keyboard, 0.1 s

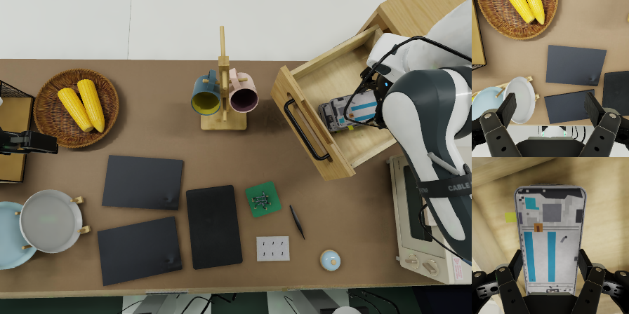R 341 600 225, 0 100 0, -24 0 97, 76. L -386 518 96, 0 100 3, 100 0 2, 88. Camera 873, 3 99 16, 100 -3 0

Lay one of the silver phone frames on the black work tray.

R> a6 r18 s6 i1 x16
